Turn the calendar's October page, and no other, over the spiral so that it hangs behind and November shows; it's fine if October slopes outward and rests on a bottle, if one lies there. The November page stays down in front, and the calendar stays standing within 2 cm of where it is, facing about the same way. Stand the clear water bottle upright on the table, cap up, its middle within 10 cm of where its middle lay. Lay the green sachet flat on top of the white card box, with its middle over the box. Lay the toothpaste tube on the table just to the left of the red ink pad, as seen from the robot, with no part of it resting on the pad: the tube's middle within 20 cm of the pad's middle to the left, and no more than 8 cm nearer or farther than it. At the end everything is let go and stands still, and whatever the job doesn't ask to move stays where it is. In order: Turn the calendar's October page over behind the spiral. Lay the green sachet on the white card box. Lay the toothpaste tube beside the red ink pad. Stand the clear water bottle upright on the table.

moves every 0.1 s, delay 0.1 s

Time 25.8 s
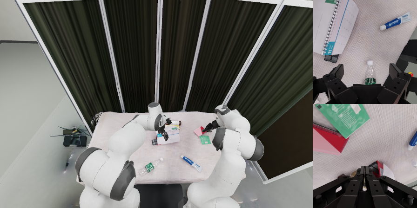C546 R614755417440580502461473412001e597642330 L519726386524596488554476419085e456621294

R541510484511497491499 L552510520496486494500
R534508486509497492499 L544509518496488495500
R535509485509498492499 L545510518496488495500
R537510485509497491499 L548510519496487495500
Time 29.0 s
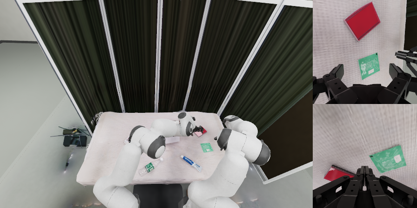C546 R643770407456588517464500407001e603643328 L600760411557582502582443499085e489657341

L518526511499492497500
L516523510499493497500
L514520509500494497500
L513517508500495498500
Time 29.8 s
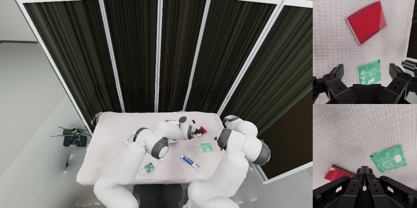C546 R643770407456588517464500407001e603643328 L604769413558581504581441506085e493665343

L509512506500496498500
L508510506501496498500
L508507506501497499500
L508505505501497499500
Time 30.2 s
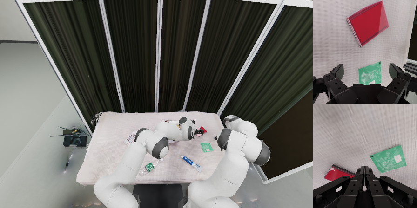C546 R643770407456588517464500407001e603643328 L605771413559581505580441508085e494667344

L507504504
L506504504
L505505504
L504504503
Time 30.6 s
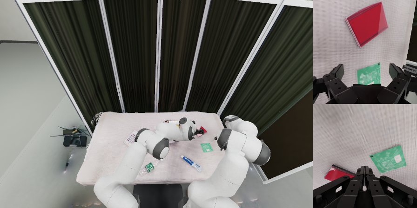C546 R643770407456588517464500407001e603643328 L606772414559580506580441508085e495668344

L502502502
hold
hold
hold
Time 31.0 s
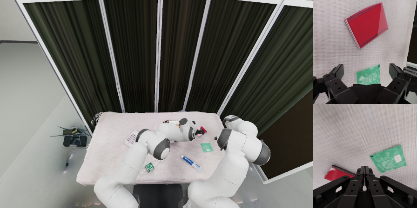C546 R643770407456588517463500407001e603643328 L607772415559580507580440509085e496669344

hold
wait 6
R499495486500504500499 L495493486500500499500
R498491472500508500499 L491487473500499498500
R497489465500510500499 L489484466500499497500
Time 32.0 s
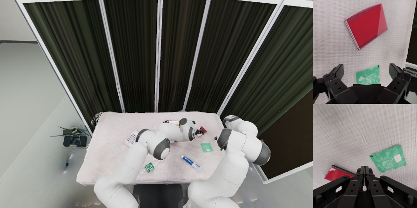C546 R643769406456588517461499408001e603641326 L607772414560580508579439511085e495668343

R497486456501512499499 L489490462
R496486454501512499499 L488498464501501498500
R494487456501511498499 L489505470
R494489463501509498499 L490507476
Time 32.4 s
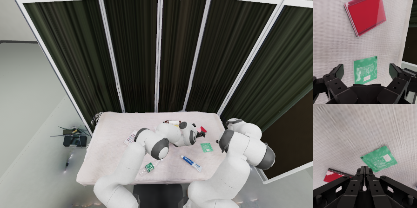C546 R643767395458588522451498413001e601637321 L607771404562578509577437512085e494664342

R493496470501507498499 L491504485
R494502476501506498499 L493499491
R495506479501505498499 L495495496
R497507482501504499499 L496494497
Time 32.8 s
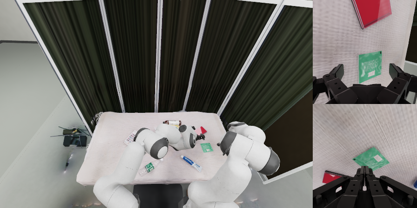C546 R642766389459588525446499416001e599633316 L605773401562578509577438512085e493663342

R498507483501503499499 L496494497
R500505485501502498499 L496495496
R500505485501502498499 L496495496
R500504486502501498499 L496497497
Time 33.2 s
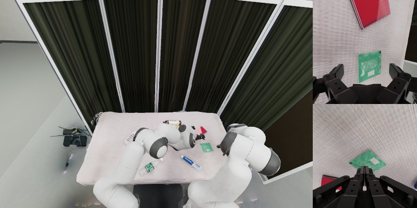C546 R641769386460588525443497418001e599633315 L605772401562578509577437511085e492663343

R500503487502501498499 L498498498
R500501489502500497499
R500500491502499497499
R500499493502499497499
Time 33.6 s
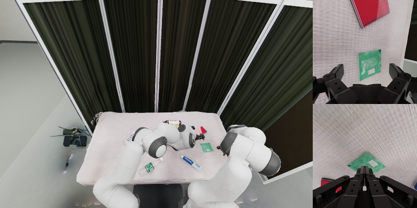C546 R641770384460588526441497419001e599633315 L604771401562578509577437510085e491662343

R500498493502499498499
R500499494502499498499
R499499494502499498499
R500499495
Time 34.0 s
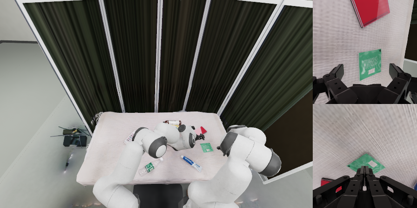C546 R641770384461588527442499419001e598632314 L604772400562578509577437510085e491662343

R500499497
hold
hold
hold
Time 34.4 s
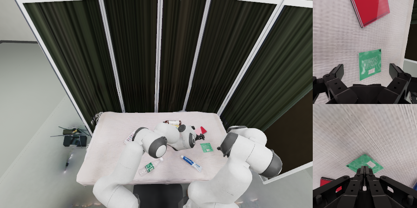C546 R641769382462588527442500419001e598631314 L604771400562578509577437510085e491662343

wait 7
R494514506
R488524509500499500499
R484533511
R484534510
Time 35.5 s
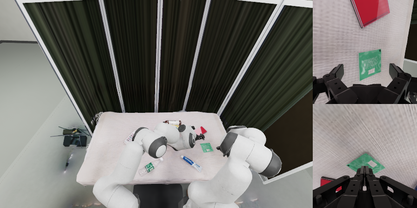C546 R639772384462588528442501419001e598633315 L604771401562578509577437510085e491662343

R488532508
R492527507
R496522507
R498517507
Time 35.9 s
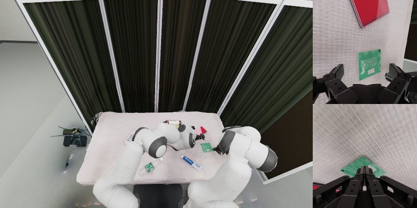C546 R635780385461588527442500418001e600636320 L604771401563578509577437510085e491662343

R500515507
R501514507
R502513507
R502513507
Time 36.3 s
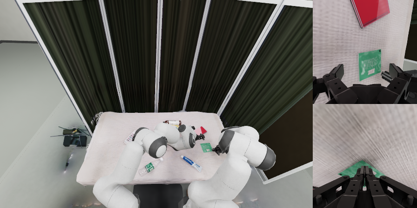C546 R635783385461588527442500418001e601637321 L604772401562578509577437510085e492662343

R502513506
R502512506
R501511506
R501509506
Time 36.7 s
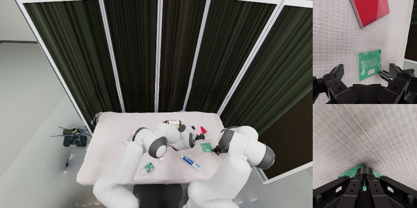C546 R635785385462588527442500418001e601638323 L605772401562578509577437510085e492662343

R502507506
R502506506
R502505506
R501505505
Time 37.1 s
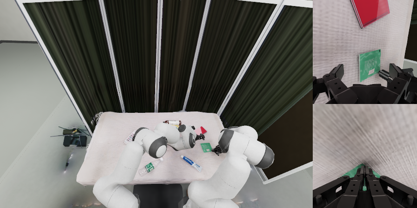C546 R635786386462588527442500418001e602639323 L605772401562578509577437510085e492662343

R501504503
R500503502
R500502501
R500502501
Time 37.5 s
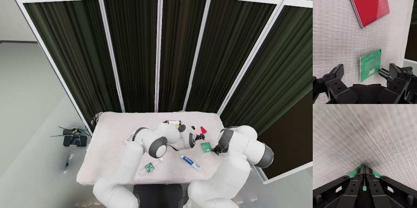C546 R635786387462588527443500418001e602639324 L605772401562578509577437510085e492662343

R500502501
R500502501
R500502501
R500502501
R500502501
R500502501
R500502501
R500502501 L501504499500498500460
R500502501 L502508498500496500460
R500502501 L503511497500495500460
R500502501 L504514496500495500460
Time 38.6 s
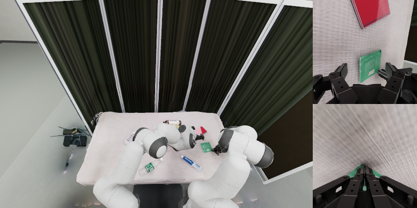C546 R635786387462588527443500418001e602639324 L605773401562578511577437513062e493663342

R500502501 L504515497500495500468
R500502501 L504515498500495500477
R500502501 L508518501500497499487
R500502501 L511520503
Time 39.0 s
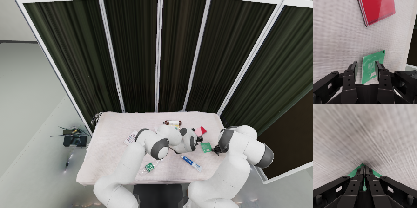C546 R635786387462588527443500418001e602639324 L606777399561578513576437516030e495665342

R500502501 L512519505
R500502501 L513517507
R500502501 L514513507
R500502501 L513508506
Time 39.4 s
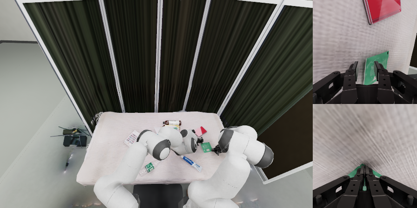C546 R635786387462588527443500418001e602639324 L608782399561578514576437517030e497670343

R500502501 L513505505
R500502501 L512504505
R500502501 L511503505
R500502501 L509503504
